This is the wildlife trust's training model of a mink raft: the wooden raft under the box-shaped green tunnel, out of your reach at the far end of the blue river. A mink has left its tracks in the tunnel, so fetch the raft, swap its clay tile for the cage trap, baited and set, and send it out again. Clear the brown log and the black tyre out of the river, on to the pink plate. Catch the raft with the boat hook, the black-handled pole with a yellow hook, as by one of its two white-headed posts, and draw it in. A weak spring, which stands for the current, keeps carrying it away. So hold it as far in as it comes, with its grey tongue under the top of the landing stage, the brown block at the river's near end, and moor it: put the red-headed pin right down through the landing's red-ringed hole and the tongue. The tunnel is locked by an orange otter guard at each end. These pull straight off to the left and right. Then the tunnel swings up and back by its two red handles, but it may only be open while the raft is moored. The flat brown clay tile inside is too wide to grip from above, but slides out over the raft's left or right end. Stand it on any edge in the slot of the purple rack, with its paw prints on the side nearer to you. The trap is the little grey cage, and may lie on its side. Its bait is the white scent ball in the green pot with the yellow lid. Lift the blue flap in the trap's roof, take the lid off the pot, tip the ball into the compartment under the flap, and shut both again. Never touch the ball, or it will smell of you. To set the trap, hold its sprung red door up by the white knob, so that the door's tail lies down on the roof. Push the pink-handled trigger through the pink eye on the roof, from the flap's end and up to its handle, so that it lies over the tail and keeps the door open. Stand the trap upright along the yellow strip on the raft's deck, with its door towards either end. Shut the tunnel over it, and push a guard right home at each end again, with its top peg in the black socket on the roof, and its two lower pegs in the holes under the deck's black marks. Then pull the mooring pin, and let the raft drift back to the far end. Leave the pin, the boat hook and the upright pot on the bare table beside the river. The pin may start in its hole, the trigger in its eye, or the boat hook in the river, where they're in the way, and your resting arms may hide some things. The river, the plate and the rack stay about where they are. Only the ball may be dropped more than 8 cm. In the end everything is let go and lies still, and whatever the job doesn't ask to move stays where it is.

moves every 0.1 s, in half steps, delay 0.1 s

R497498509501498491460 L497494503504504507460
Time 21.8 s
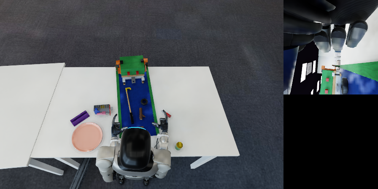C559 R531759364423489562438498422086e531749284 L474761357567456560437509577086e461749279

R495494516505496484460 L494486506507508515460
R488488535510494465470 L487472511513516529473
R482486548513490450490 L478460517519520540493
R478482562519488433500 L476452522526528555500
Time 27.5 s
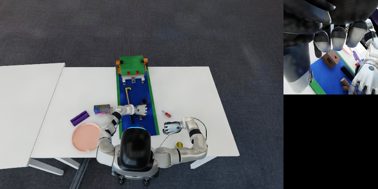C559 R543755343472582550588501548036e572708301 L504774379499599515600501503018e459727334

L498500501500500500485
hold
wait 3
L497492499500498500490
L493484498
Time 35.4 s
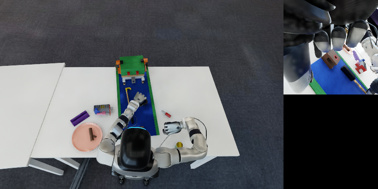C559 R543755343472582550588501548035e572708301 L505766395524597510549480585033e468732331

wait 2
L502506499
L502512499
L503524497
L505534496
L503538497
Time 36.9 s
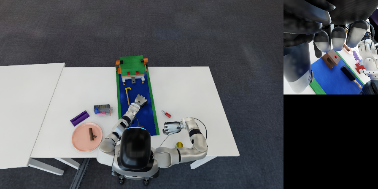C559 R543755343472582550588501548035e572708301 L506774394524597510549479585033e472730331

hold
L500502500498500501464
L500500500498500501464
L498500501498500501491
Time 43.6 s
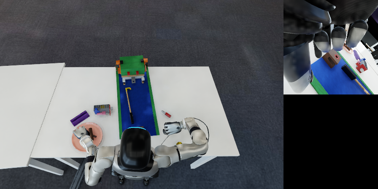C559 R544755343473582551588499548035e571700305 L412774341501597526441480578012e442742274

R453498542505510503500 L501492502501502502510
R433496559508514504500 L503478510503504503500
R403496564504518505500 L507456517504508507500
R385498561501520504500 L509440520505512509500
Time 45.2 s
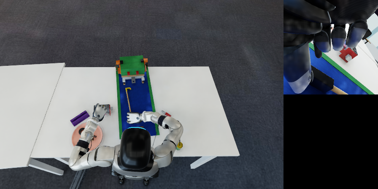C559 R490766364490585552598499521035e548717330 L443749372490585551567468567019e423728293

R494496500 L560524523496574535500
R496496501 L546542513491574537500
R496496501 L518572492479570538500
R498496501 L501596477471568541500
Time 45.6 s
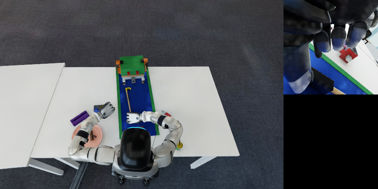C559 R489766364490585552598499521035e548717330 L453754375496585552595487529019e423724304

L491570480479542526500
L493534490489518512500
hold
L502490506
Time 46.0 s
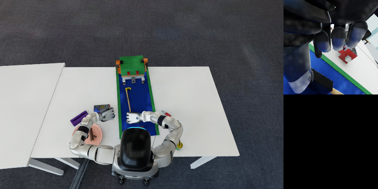C559 R489766364489585552598499521035e548716330 L452765371494590543599501511019e423722308

L503488510
L503488510
L501488508
L502492506
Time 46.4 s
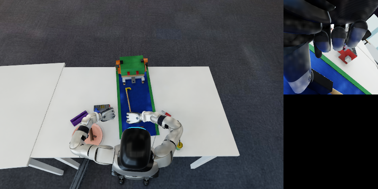C559 R489766364489585552598500521035e548716330 L452764371494590544599501511019e423722309

L501494504
L501496502
hold
hold
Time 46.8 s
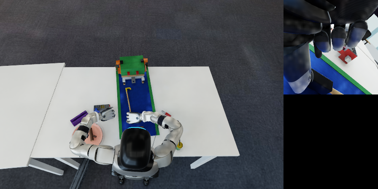C559 R489766364489585552598500521035e548717330 L452764372495589544599500511019e424723309

hold
R500506500 L501506502
R500512500 L501510502
R501526497 L497524505
R505538494497498499500 L496534508
R505542496 L494538508e507500517
R506540498 L492536507e505494517
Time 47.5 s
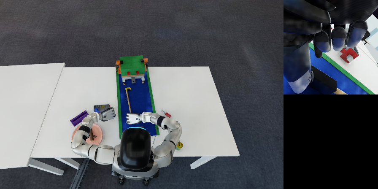C559 R488770364488585551598501521035e547719330 L452768374495589545599500511019e425724310

R506530498 L494526502
R506518498 L497516497
R503510497 L501506497
R503508495
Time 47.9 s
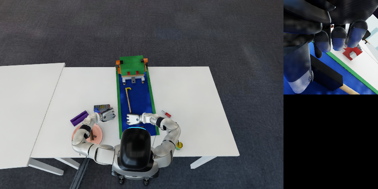C559 R489772364488585551598501521035e545720329 L451770374494589545599500511019e425723312

R503508495
R503508495
R501508496
R501506497
hold
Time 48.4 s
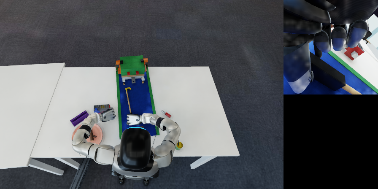C559 R489773363489585551598500521035e545721329 L451771374495589544599501511019e425723312

hold
R500500500500500500466 L500500500500498500478
R500500500500500500466 L500500500500498500478
R500500500500500500486
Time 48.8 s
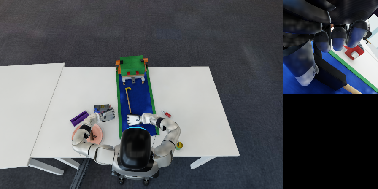C559 R489773363488585551598500521017e545721329 L451771374494590544599501512003e425723312

R500500500500500500486
R500500500500500500486
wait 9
R501494502 L501498502496496499500
R501490502 L502496506492490501500
R503480503500502500490 L504494513484478501500
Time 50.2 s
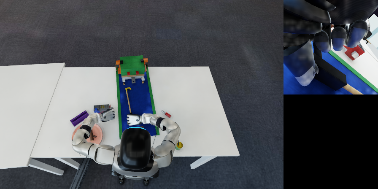C559 R489773363489585551598500522017e546720329 L452770374493590542599501514003e426723313

R504468507501504502490 L506492519477468501500
R509472516501510502490 L507488523473462496500
R511480522501516504490 L505488523472458492500
R516486524501520504490 L502488527474456489500
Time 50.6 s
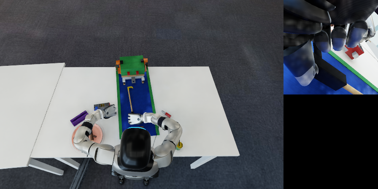C559 R492771365493585551598498517017e548719329 L453768378487595527594503534003e428723316

R519488526501520504490 L498488528474456489500
R519492526501520502490 L496486528475456487500
R521494527501520502490 L494488527476456484500
R515494522501516502490 L491488530478454482500
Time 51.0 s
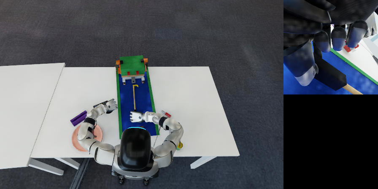C559 R496771368499585552600498506017e549719328 L453766383489599509582504558003e432724321

R507492515501510504490 L491486530479454481500
R501492508501504504490 L489486531481454479500
R500492506 L487486531483454478500
R500492506 L490490520489470487500
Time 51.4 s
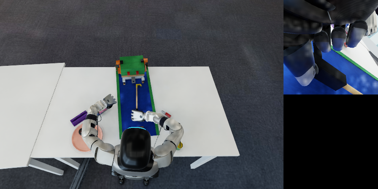C559 R497771370500585552600498503017e549719328 L451764389501600495561504579003e436723326

R499492504 L495494510496486493500
R497494505 L499496504
R497494503 L501496504
R498496501 L503496503
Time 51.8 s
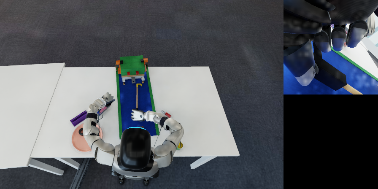C559 R497770370500585552600499502017e549719328 L450764390503600493558504582003e437723327

L503496503
L503498503
L503498503
L503498503
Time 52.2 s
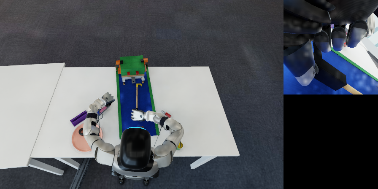C559 R497770370500585552600499502017e549719328 L451764390503600493558504582003e437723327

hold
hold
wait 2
R500500506 L498498501497494499500
R500500513 L498496501496488495500
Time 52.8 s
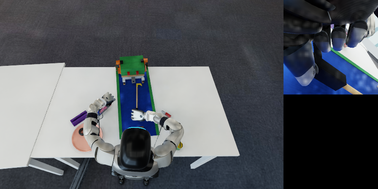C559 R497770370499585553600499502017e549719329 L451764390503600493558504582003e437723327

R500502525499500496490 L494492502493472485500
R500502534498500494490 L495492504491462478500
R503504541498500494490 L489490506488452470500
R508506544 L483490507490448468500
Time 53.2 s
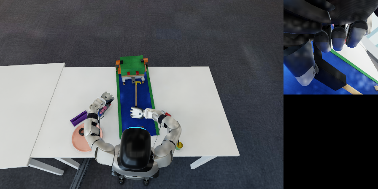C559 R495769376500585553600498503017e544718331 L450763391515598490540503591003e438724327

R511508543 L477492507492446467500
R515508541 L475494506494446466500
R527508533 L472494505495448466500
R536508526498502494490 L470496503497448465500
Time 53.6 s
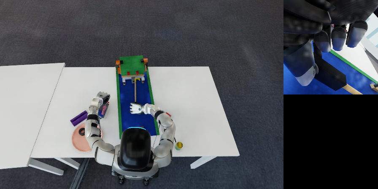C559 R495768383498585552600500504017e537718334 L445761392536593494509502600003e438727326

R547508517498502494490 L467496502500448466500
R549506508 L465498501502448468500
R544506494500500494490 L464498499507448468500
R534506483500498494490 L462498499509448470500
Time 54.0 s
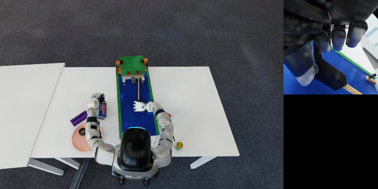C559 R502768385500585552600499501017e537717334 L439761393553584510477503597003e439730323

R518508469 L461498498512448471500
R502508460 L458498494514448470500
R497508471 L459500490517448474500
R495506485 L458500488517446476500
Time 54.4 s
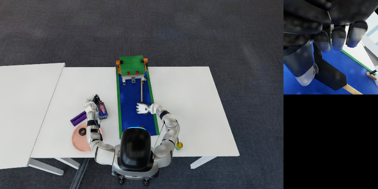C559 R505769380501585552600497502017e544716332 L433761392560572535448502585003e440735320

R499506496 L460502485520446477500
R503506497 L459502484522446478500
R505506496 L460504481524448482500
R503506497 L460504481524448484500
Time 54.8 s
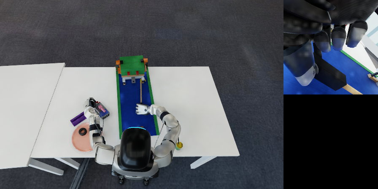C559 R504769380501585552600497503017e545716331 L427762390554556563423502564003e445740316

R504506499 L464504480522446489500
R504504499 L468504479518444492500
R501504497 L470502478512442498500
R499504496 L472502479505440503500
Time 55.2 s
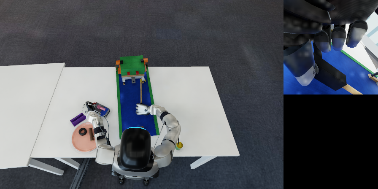C559 R504769380501585552600497503017e545716331 L423763388532543584406504534003e453743316

L477502480499440504500
L479504479495440506500
L487502485496462508500
L493502490496484508500
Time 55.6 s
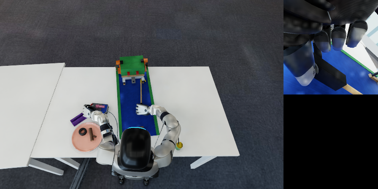C559 R504769380501585552600497503017e545717331 L419763385501542591400505499003e460742319

L498502494496498508500
L501502497495502506500
L504502499495502506500
L504502499495504506500
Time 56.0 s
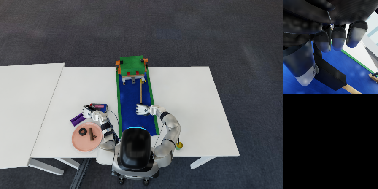C559 R504769380501585552600497503017e545717331 L419763385499543590400503497003e461742320

L504502499497502505500
hold
hold
hold
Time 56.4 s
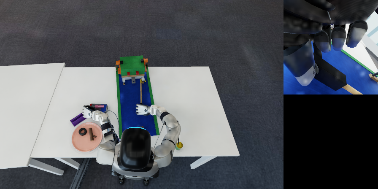C559 R504769380501585552600497503017e545717331 L419763385499544590400501498003e461742320

hold
R503498495 L503502501500502500524
R507498487 L502500499500502500524
R510496478498498501490 L501494497500500500513
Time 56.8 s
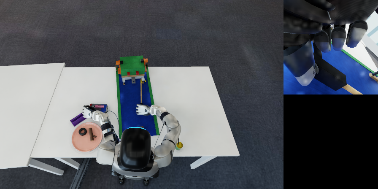C559 R505770379502586552600496503017e547716331 L419763384499544590400501499018e462742320

R510494472 L500482494
R515490455498496501490 L500466485
R519488441496494501490 L501454477503502501500
R524486430496490499490 L522424504504516505500
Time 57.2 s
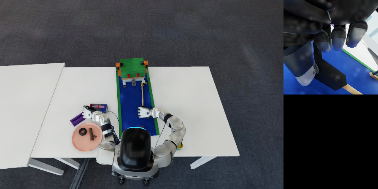C559 R509769371500587550600497506017e554715327 L420760382500545590400502499019e461742319

R526484423496490499490 L542398533507530508500
R529484413494490500490 L555384556507538510500
R530484411494488500490 L564386564507544510500
R530484409494488500490 L580404567503552516500
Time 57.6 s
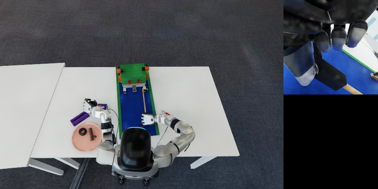C559 R515766357497589546599497512017e563710318 L428741390517541590402497520019e457739323

R532484408496488499490 L590422566498560520500
R532486408494488500490 L599452561491566526500
R532486410493488498490 L602470556488570529500
R530486415495488497490 L606490550486572530500
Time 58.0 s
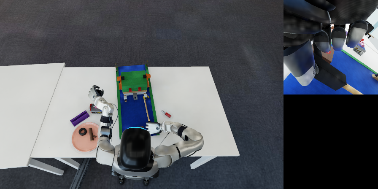C559 R521763341495591542598497519017e570704308 L445730401544548576419485556019e452732329

R528488418496488499490 L604494545487572531500
R524490430496490499490 L594502539483570533500
R519492441496492499490 L587506536481568533500
R509496463 L558524517472558538500
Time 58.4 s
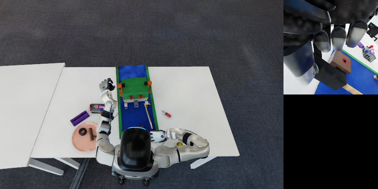C559 R526761329493592540597496525017e573699300 L463731409559566547454479586019e451725333

R502500480 L534540502468552544500
R499502490 L510530497478530530500
R498500492 L502510499491514511500
R498500492 L497490503
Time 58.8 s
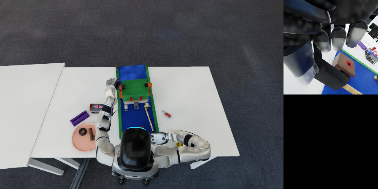C559 R527761327493591540597496526017e573698298 L468738408552582522479487597019e452720336

R499502492 L495482506
R500502494 L495482506
R501502496 L495480506503498495500
L497484505
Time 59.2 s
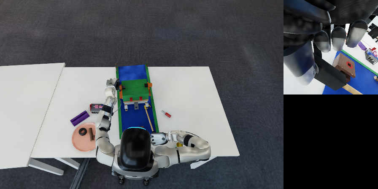C559 R527761327493592539597497526017e573698298 L468737408552582523479487597019e452720336

L497492503
hold
hold
hold
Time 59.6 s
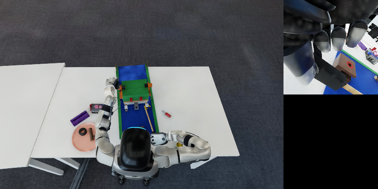C559 R527761327493592539597497526017e573698298 L467736409553581523479487597019e451719337

hold
L500498500500500500512
L500498500502500499512
L500498500500500500507
hold
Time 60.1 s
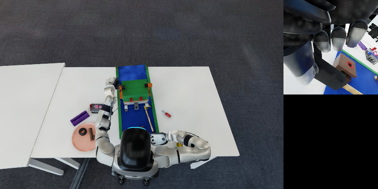C559 R527761326493592539597497526017e573698298 L467736409553581523479486597029e451719337

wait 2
L500508500
L501512502
L501524502
L503536501
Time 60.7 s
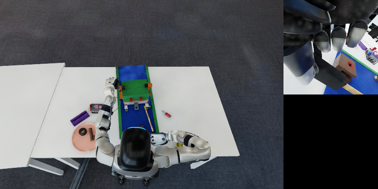C559 R527761326493592539597497526017e573698298 L467737409553581524478486597029e452720336

L504540501
L504538501
L504526501
L506514498
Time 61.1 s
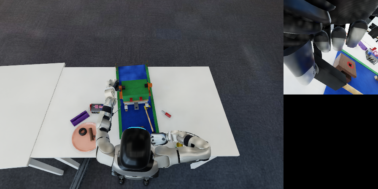C559 R527761326493592539597497526017e573698298 L467742410553582524478486597029e452721336

L506506498
L506504498
L506504498
L506504498
L504502499
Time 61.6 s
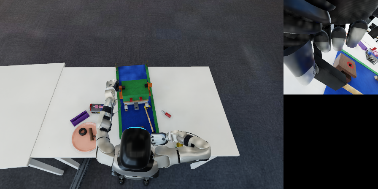C559 R527761326493592539597497526017e573698298 L467743409553582523478487597029e452721336

hold
L502500499500500500468
L502502499500500500468
L500502500500500500486
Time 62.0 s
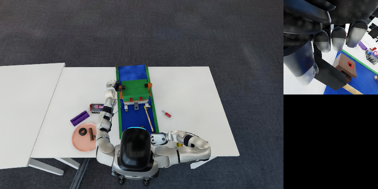C559 R527761326493592539597497526017e573698298 L467743409553581523478486597017e452722336

L500500500500500500486
L502500499500500500486
hold
hold
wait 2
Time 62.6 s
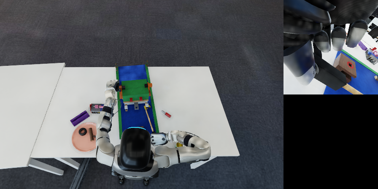C559 R527761326493592539597497526017e573698299 L467743409553581523478486597017e452722336

R497500505
R495500510
R490502522501502502490
R486504534
R473500527503504503490
R464498513
